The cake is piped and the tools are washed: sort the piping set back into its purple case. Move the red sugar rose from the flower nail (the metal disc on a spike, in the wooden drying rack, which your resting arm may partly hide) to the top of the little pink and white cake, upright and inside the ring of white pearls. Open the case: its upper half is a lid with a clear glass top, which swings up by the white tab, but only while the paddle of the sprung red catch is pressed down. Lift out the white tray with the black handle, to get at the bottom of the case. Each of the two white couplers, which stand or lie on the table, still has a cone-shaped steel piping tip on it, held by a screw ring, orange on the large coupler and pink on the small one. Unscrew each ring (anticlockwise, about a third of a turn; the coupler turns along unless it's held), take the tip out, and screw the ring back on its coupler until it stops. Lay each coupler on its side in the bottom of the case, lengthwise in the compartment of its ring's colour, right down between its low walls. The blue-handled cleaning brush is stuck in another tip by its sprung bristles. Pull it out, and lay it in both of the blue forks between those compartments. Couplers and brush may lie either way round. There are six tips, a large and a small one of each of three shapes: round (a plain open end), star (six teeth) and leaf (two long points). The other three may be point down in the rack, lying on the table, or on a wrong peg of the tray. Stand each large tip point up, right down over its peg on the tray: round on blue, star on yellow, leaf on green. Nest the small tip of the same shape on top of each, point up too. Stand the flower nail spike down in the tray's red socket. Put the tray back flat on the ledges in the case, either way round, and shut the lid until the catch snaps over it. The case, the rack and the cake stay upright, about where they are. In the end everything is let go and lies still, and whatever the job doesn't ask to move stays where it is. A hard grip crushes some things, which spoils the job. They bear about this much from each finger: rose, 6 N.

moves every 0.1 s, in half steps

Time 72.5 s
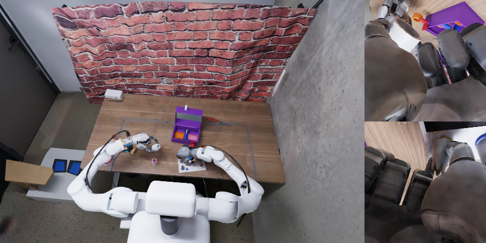C556 R509861402502600502568500427021e600787324 L461822408563572472541499591043e378777322

R501504498
hold
hold
R501500498500500500540
R501500498500500500540
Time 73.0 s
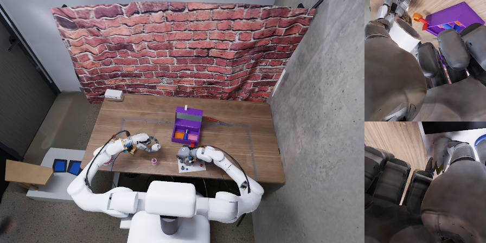C556 R509861402502600502568500427038e600787324 L461822408563572472541499591043e378777322

R500500500500500500536
R502500501500500500512
R502500501500500500505
hold
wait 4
R500470500
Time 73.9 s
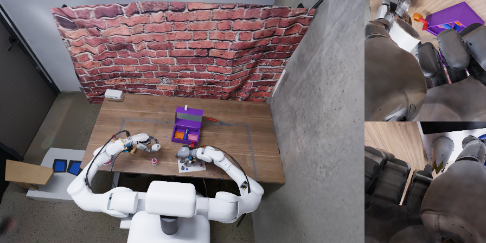C556 R509861401502600502568499427061e600787324 L461822408563572472541499591043e378777322

R500440500
R506418511502510501500
R518416519504520502500
R533438525501526503500
R541460526499528502500
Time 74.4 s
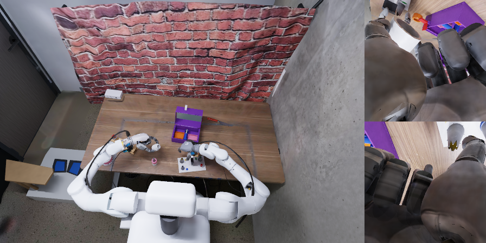C556 R514845405502600501557500418061e605783321 L461822408563572472541499591043e378777322

R552480531499530502500
R554488532499528502500
R556496532499528502500
R555498534499528502500
R556500532499528502500
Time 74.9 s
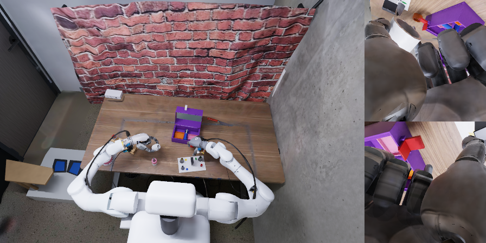C556 R528843414501600500534500406061e609780316 L461822408563572472541499591043e378777322

R558500533499526502500
R559502534499528502500
R562502537499530502500
R547504527499522502500
R542516524499522502500
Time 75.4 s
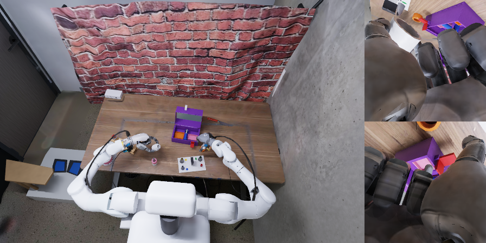C556 R542843422500600500512500401061e610780314 L461822408563572472541499591043e378777322

R540526523497524501500
R537528520498524499500
R525520513500516500500
R509526504499508502500
R504530500
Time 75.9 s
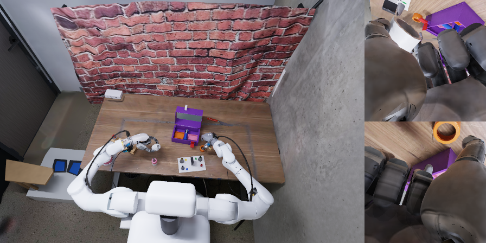C556 R548848426499600500498500400061e608783313 L461822408563572472541499591043e378777322

R501528498
R501524498498502499500
R499520497
R501518498
R501518498
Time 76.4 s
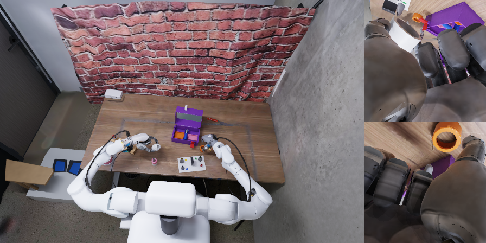C556 R549853426499600500497500400061e607785313 L461822408563572472541499591043e378777322

R501520498498502499500
R499514497
R499508497
hold
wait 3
R500516500
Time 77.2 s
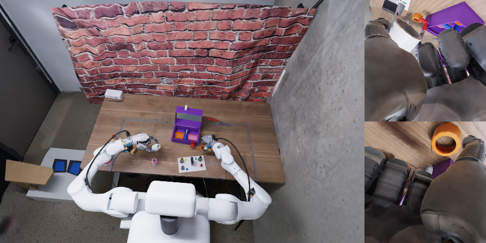C556 R549855426499600499496499400061e606785313 L461822408563572472541499591043e378777322

R501526498
R501526498
R499522497
R499520497
R499518497
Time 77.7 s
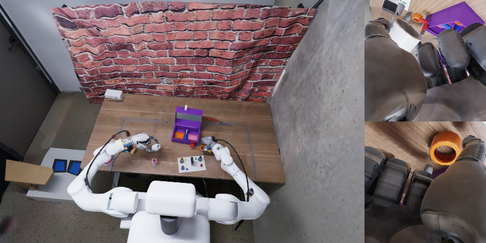C556 R549860426500600499496499400061e605787313 L461822408563572472541499591043e378777322

R501518498
R500516500
R499516497
R499512497
R498506499
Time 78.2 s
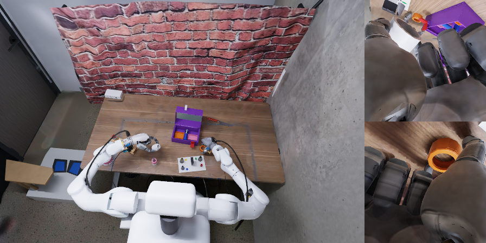C556 R549863426500600499496499400061e604788313 L461822408563572472541499591043e378777322

hold
hold
hold
hold
R500500500502500501460
R500500500502500501460
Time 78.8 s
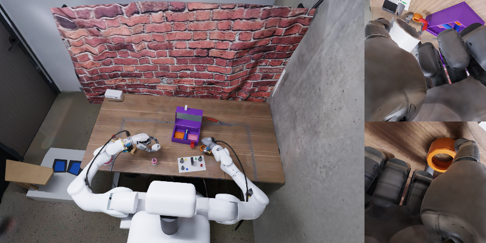C556 R549864426499600500496500400041e604788313 L461822408563572472541499591043e378777322

R501502498500500500462
R501500498500500500462
R501500498500500500462
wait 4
R500480500 L516500503498502495490
R500460500 L535502504496504490490
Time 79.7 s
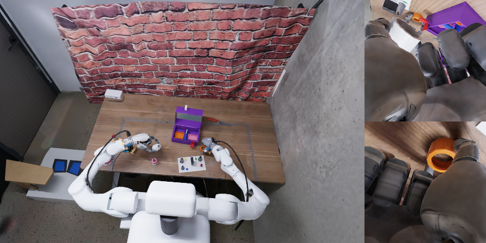C556 R549863425500600499496499400041e604788313 L462823408564571471542499591043e379778323

R503436497502490501490 L550502506495504485490
R508424492504482502490 L553500507495504485490
R513432495506482500490 L544500508497504488490
R506432492507478499490 L551500508497504486490
R501432481507472499490 L563500511495506481490
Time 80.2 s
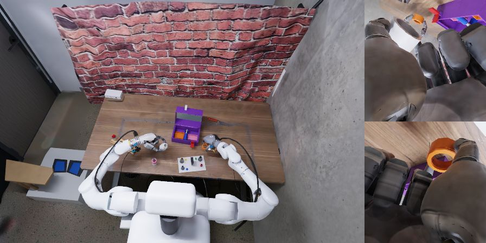C556 R551847421499600501513501401041e612777311 L476824410572560466545497589043e388788328

R501438487506476500490 L558502507496506483490
R496448494506480500490 L559504510495504485490
R485454494506480500490 L564502512494504482490
R483450495506480500490 L574502510494506478490
R487464499504486500490 L549504508495504487490
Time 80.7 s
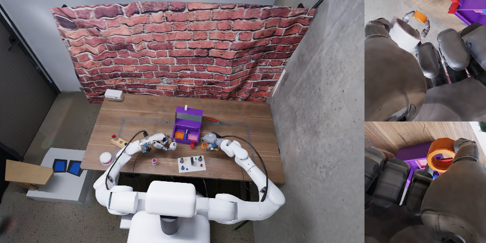C556 R549837418499600504529504405041e616770310 L491824411579547460548493588043e401797335

R479460498504484500490 L544504508496504490490
R465450490506476500490e498502510 L552500511495504485490
R459440489508472501490e496502516 L541500506497504488490
R457438493508472501490 L514504504
R457442493507474499490 L498500506
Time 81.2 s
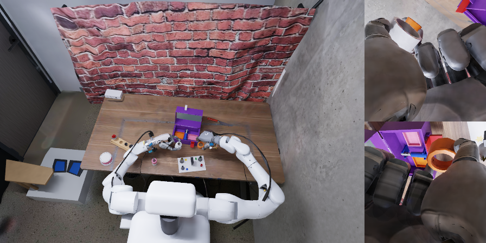C556 R540825415498600508550509414041e615769314 L500825413581539457550493586043e411800340

R452444495507472499490 L499496502
R447450493506472500490 L499496502
R444454494506472500490 L499496502
R444458494506472500490
R441460495506472500490
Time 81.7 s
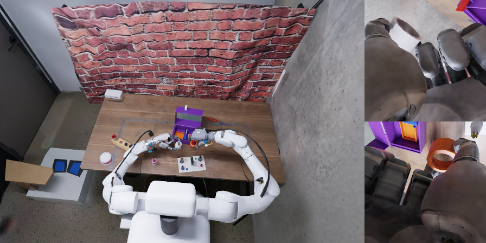C556 R527814412495599512570512430041e612770324 L500825413581539457550492586043e411800340

R439462496506472500490
R434460496506470500490
R453470498504478500490
R459472500504482500490
R460476498504482500490
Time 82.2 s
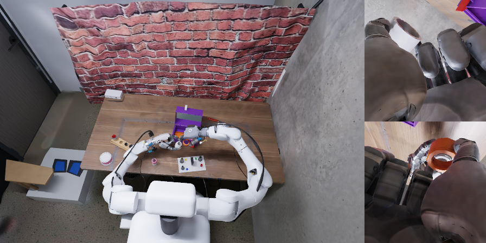C556 R516808411493599515582514444041e606770334 L500825413581539457550492586043e411800340

R456474497504480502490
R466478499503484499490
R476484501503490499490
R482498501502492501490
R486508503
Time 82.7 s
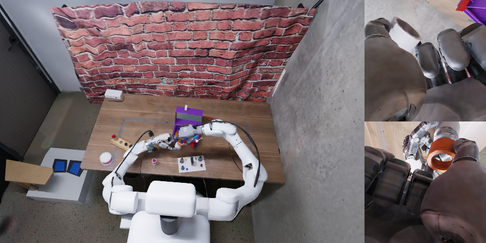C556 R507804410491598516588515456041e601770342 L500825413581539457550492586043e411800340

R488512503502496501490
R490508504
R490508502500496500490
R488510502500496500490
R488510502502496501490
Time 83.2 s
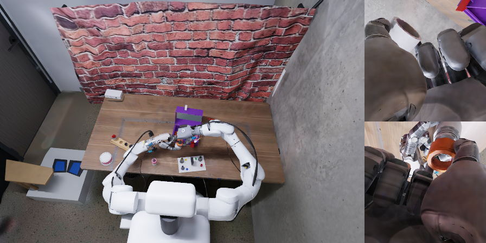C556 R505807411490598516590516459041e599771343 L500825413581539457550492586043e411800340

R493504501
hold
hold
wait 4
R499502502
R498506504
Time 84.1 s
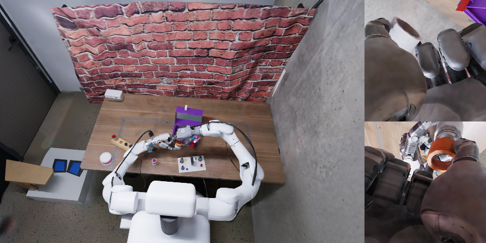C556 R504808411490598517590516459041e598772344 L500825413581539457550492586043e411800340

R498512504
R498516504
R497518501
R497518501
R497514501
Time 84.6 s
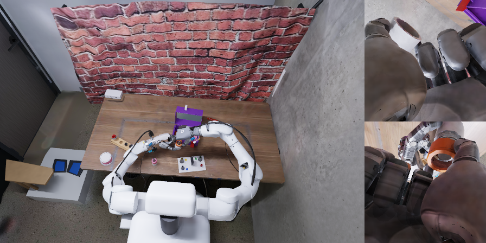C556 R504811412490598517590516459041e597773344 L500825413581539457550492586043e411800340

R499514502
R499516502
R499516502
R502512501 L503496499
R502510501 L504494500
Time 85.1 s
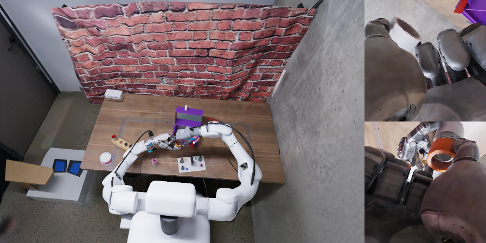C556 R503813412489598517590517460041e597774344 L499826413581540457549493587043e411800340

R502510501 L504494500
R503508499 L503494499
R503508499 L503494499
R503508499 L503494499
R502508501 L504494500
R502508501 L504494500
R503500499 L503494499
R503490497 L503494499500502496490
R506480496 L503494499
R506476496
R503484497 L497504501
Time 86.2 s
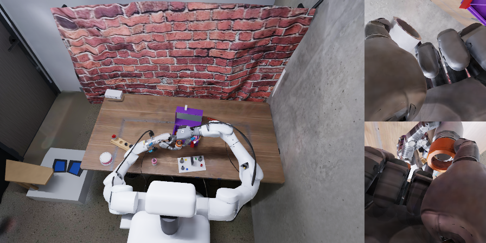C556 R504810411490598516590516459041e598773344 L500824413582538456550491586043e412800341

R502494501 L495508502
R503504503 L496508500
R501510503 L497506501
R500514504
R499514502
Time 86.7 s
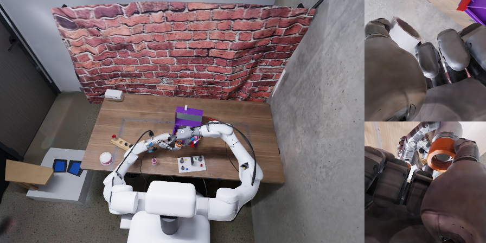C556 R504811411490598517590516460041e598773344 L499825413582538456550492586043e412800341

R499514502
R499514502
R501516503
R501510503
R502506501
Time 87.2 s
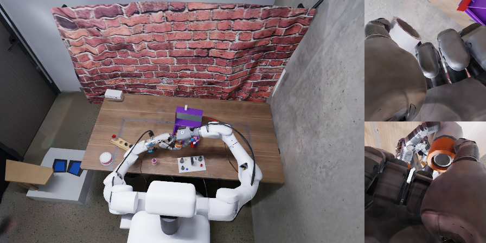C556 R504814412489598517590517460041e597774343 L500825413581538456550492586043e412800341

hold
hold
R502504501 L498500499499492502490
R501508503 L498500499501484503490
R500510500497504501490 L496498494501476503490
R500510500497508503490 L496496494500472504490
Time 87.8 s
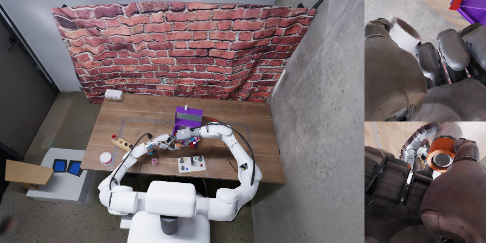C556 R504815412490598516589517457041e597775342 L499826413585541467539493592043e406801332

R499508497494520508490 L497492492500472504490
R500506496494530515490 L497488492503472503490
R500506494491534516490 L498488490503472503490
R500508494490532513490 L500490489503472503490
R500506494489532515490 L499488491505472504490
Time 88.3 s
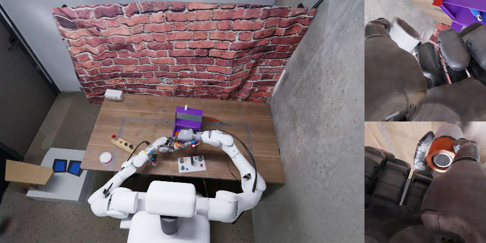C556 R504816412482597514573523435041e601781330 L498826413588546490514493599043e397801315

R499504493489534515490 L499486491505472504490
R499504491489534515490 L500488489505474504490
R499504491487532514490 L500488489505474504490
R499504493487532514490 L501490492505472504490
R499504493486534513490 L501490492507472505490
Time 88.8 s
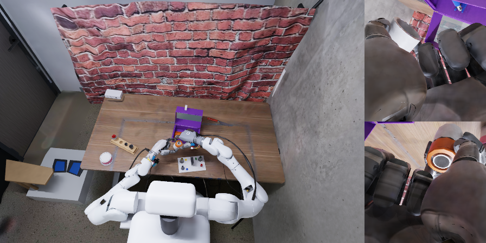C556 R504817412473596511546523414041e603788317 L498826412585551515489489599043e396802302

R499504493486534513490 L501490492507472505490
R499502493486532513490 L501490492507474505490
R498502490483530515490 L504492491507474505490
R497504492481532514490 L504492491507474505490
R497504492482532512490 L503494493507472505490
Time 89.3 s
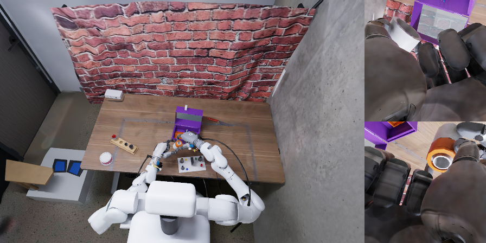C556 R503817411465593507520515403041e599794309 L497825412576555536469482593043e401805293

R497502492482530512490 L503494493507472505490
R495504491481530514490 L504494491508474506490
R495504491479530513490 L503496493508474508490
R495504491479530513490 L503496493508474506490
R494502493480530511490 L503494493508474506490
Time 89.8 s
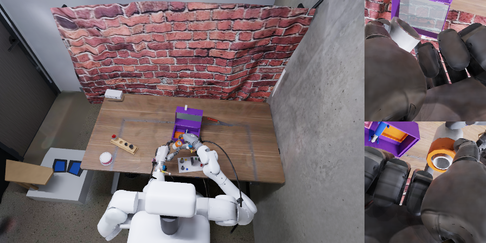C556 R503817410455589503488498401041e591801307 L497824411559556558447472580043e413810286

R496502494486518507490 L504496495505486504490
R495502496495504502490 L504496495
R497502497 L503496499
R497502497 L503496499
R497502497 L503496499
R496502498 L503496499
R496502498 L503496499
R497502497 L503496499
R499502497500500500522 L503496499
R499502497500500500522 L503496499
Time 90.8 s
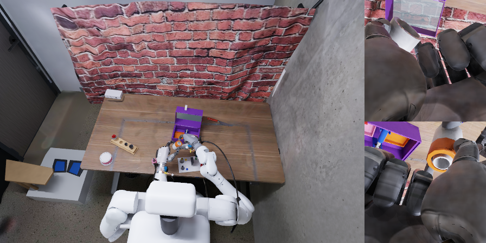C556 R503817410454589502484494402047e588803308 L497824410556556561444470578043e417811285

R499502497499500502519 L503496499
L497504501
R503496503 L497504501
R500496504 L497504501
R501498503
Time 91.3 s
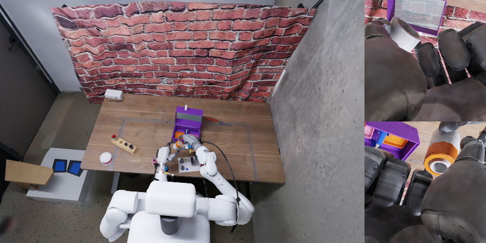C556 R502817409453588502484493402056e588803308 L497824410556556561445470578043e417811285

hold
hold
R511480500
R522460500
R541458500503492493500
R555470497505486489500
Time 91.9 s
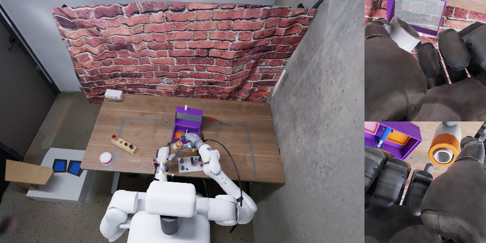C556 R506812409455589500486493401056e591801309 L497824410556556561445470578043e417811285

R567490496509482484500 L500508522494506515490
R570506493510480482500 L500516541486512527490
R567524485507478479500 L499508554487514531490
R562532481508476477500 L503506554489516532490
R542544472509474478500 L504508552487516531490
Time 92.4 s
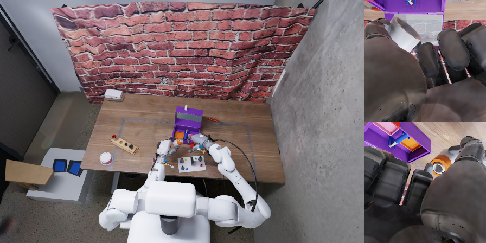C556 R521814405470595499507501400056e604791302 L497829419547573549459469586043e412811297

R527554468509474478500 L504510552487516531490
R510560461507476479500 L503508554487516531490
R504560460504478480500 L503512554487516531490
R496562457503476482500 L502512553489516532490
R498564458505476483500 L502514553488516534490
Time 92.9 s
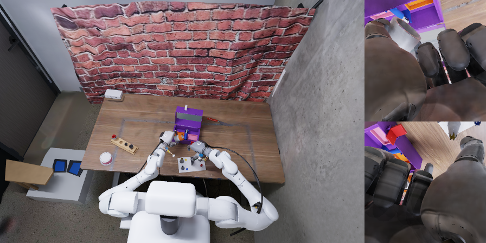C556 R524827397488599502528506404056e610784297 L498833431530590532481473594043e408807320

R496564457505476483500 L503514554486516533490
R495564456504476480500 L504512556486516533490
R480558459505474478500 L503514555486516533490
R468554463507472479500 L501516555486516533490
R447540471507470479500 L503516554487516531490
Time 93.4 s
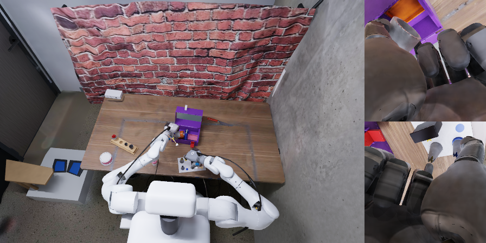C556 R521843388507599509552504415056e610784298 L498839445503599515503485599043e411798344

R432532476505470478500 L502514553487514531490
R447514486504480486500 L500508535493510521490
R457520493504484491500 L501508533494508519490
R464526498505486489500 L501516529489510521490
R462528493502486490500 L502510531491510520490
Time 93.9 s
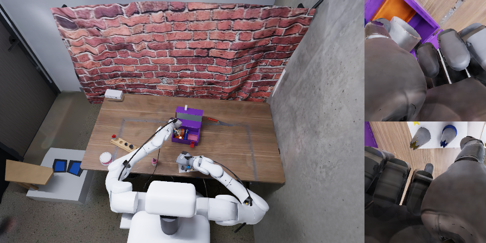C556 R509848386517597516565501424056e603791306 L499842454484598506514496599043e418790357

R476518494500490494500 L499504523495504511490
R492514499 L500516511497502507490
R501512503 L500522504
R502512501 L499524502
R502508501 L499518502499502502490
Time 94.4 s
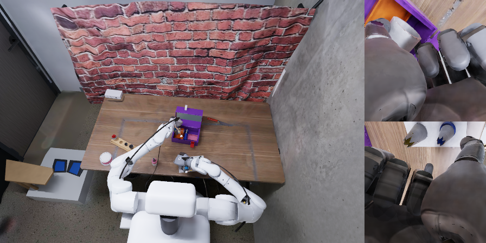C556 R507851386519597517568500426056e601793308 L498845457480598505516498599043e421788360

R502508501 L502518501
R502510501 L502518501498502504490
R501510498 L501516503
R501508498 L501514503
R499506497 L502508501
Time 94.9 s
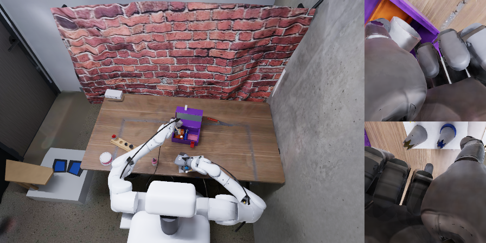C556 R508852386519597517568500426056e601793308 L498849457478597504517499599043e422788361

R501504498
R499502497
R499502497
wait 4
R502512501500500500479 L494504500499500502490
R503520503500500500479 L488508502500500504490
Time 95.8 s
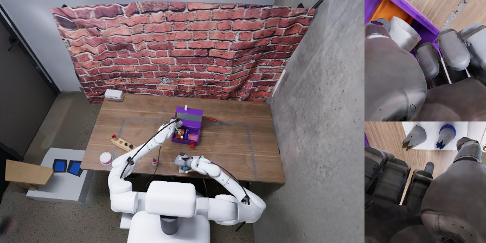C556 R508854386519597517568500426042e601793308 L498849457477597505517500598043e423788361

R506526502500500500491 L490518502
R503524503 L493522501
R504524502 L496522498
R502514501 L500516496
R502510501 L500516496
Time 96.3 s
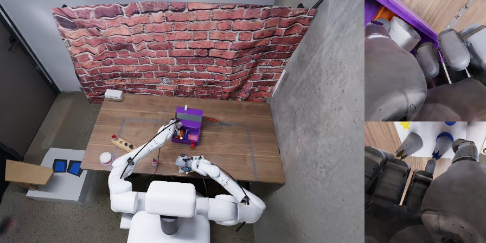C556 R509859387519597517568500426037e600794307 L497853457476597505517499598043e423789360

R503510503 L501516498
R503514503 L499518497
R503514503 L499520497
R502510501 L499516497
R502506501 L499510497
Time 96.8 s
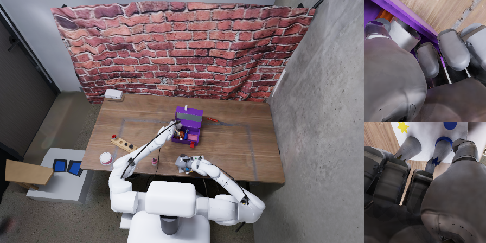C556 R509861388519597517568500426037e600794307 L497856458476597505517499598043e424789360

L499504497
hold
hold
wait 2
R500500500500500500463
R500500500500500500463
